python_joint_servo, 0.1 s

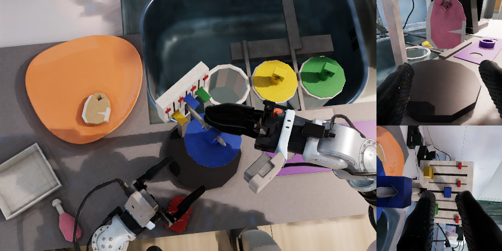R joints -38 -52 9 -23 -12 -13 42, 311 -38 255, 54 83 -13, 8 10 99, 23. L joints -4 24 -12 -4 -25 -5 -49, 262 26 77, 44 -90 4, -90 -44 0, 68. Camera 163 45 803, 25 -7 -97, -28 -96 0
right.servo_j([-0.664, -0.906, 0.152, -0.409, -0.207, -0.226, 0.728])
right.gripper.move(0.023)
left.servo_j([-0.075, 0.424, -0.211, -0.068, -0.438, -0.095, -0.850])
left.gripper.move(0.068)

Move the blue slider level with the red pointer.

right.servo_j([-0.670, -0.904, 0.151, -0.412, -0.208, -0.216, 0.724])
right.gripper.move(0.022)
left.gripper.move(0.070)
